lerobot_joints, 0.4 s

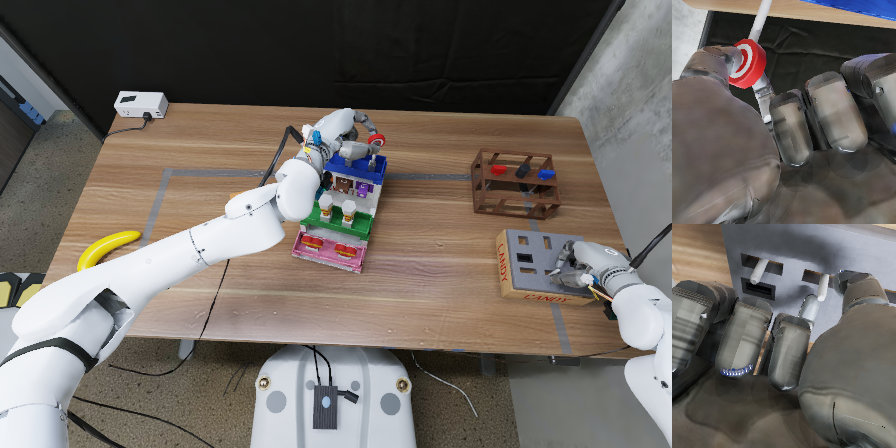R joints -90 -52 26 -117 -34 -21 36, 441 -496 89, 0 0 -100, -81 58 0, 20, tips -60 -149 228, -58 -176 228, -28 -145 132, -7 -147 129, 13 -153 122. L joints 1 36 69 -105 -20 38 19, 664 -85 261, 18 -67 -72, 97 24 1, 8, tips -62 158 214, -63 176 216, -33 152 123, -12 153 120, 8 159 113. Camera 157 1 848, 46 0 -89, 1 -100 0
{"right_j1.pos": -90.2, "right_j2.pos": -51.6, "right_j3.pos": 26.0, "right_j4.pos": -116.9, "right_j5.pos": -34.0, "right_j6.pos": -21.0, "right_j7.pos": 35.6, "right_grip.pos": 21, "right_thumb_x.pos": -60.1, "right_thumb_y.pos": -149.3, "right_thumb_z.pos": 228.3, "right_index_x.pos": -57.8, "right_index_y.pos": -176.1, "right_index_z.pos": 228.1, "right_middle_x.pos": -28.2, "right_middle_y.pos": -145.2, "right_middle_z.pos": 131.7, "right_ring_x.pos": -7.2, "right_ring_y.pos": -146.8, "right_ring_z.pos": 129.1, "right_little_x.pos": 12.6, "right_little_y.pos": -152.9, "right_little_z.pos": 122.1, "left_j1.pos": 1.0, "left_j2.pos": 36.1, "left_j3.pos": 69.5, "left_j4.pos": -104.8, "left_j5.pos": -20.4, "left_j6.pos": 37.9, "left_j7.pos": 19.5, "left_grip.pos": 9, "left_thumb_x.pos": -61.8, "left_thumb_y.pos": 157.9, "left_thumb_z.pos": 214.4, "left_index_x.pos": -63.2, "left_index_y.pos": 175.7, "left_index_z.pos": 215.8, "left_middle_x.pos": -32.6, "left_middle_y.pos": 151.8, "left_middle_z.pos": 122.5, "left_ring_x.pos": -11.6, "left_ring_y.pos": 153.2, "left_ring_z.pos": 120.2, "left_little_x.pos": 8.3, "left_little_y.pos": 159.5, "left_little_z.pos": 113.2}

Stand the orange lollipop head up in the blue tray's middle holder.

{"right_j1.pos": -89.7, "right_j2.pos": -50.9, "right_j3.pos": 24.5, "right_j4.pos": -115.9, "right_j5.pos": -34.6, "right_j6.pos": -21.1, "right_j7.pos": 34.0, "right_grip.pos": 13, "right_thumb_x.pos": -58.7, "right_thumb_y.pos": -151.7, "right_thumb_z.pos": 227.4, "right_index_x.pos": -57.6, "right_index_y.pos": -175.5, "right_index_z.pos": 227.9, "right_middle_x.pos": -28.2, "right_middle_y.pos": -145.2, "right_middle_z.pos": 131.8, "right_ring_x.pos": -7.2, "right_ring_y.pos": -146.8, "right_ring_z.pos": 129.1, "right_little_x.pos": 12.6, "right_little_y.pos": -152.9, "right_little_z.pos": 122.1, "left_j1.pos": 1.5, "left_j2.pos": 36.0, "left_j3.pos": 69.9, "left_j4.pos": -103.9, "left_j5.pos": -20.0, "left_j6.pos": 36.9, "left_j7.pos": 19.8, "left_grip.pos": 0, "left_thumb_x.pos": -61.9, "left_thumb_y.pos": 157.7, "left_thumb_z.pos": 214.5, "left_index_x.pos": -63.2, "left_index_y.pos": 175.6, "left_index_z.pos": 215.8, "left_middle_x.pos": -32.6, "left_middle_y.pos": 151.8, "left_middle_z.pos": 122.5, "left_ring_x.pos": -11.6, "left_ring_y.pos": 153.3, "left_ring_z.pos": 120.2, "left_little_x.pos": 8.3, "left_little_y.pos": 159.5, "left_little_z.pos": 113.2}
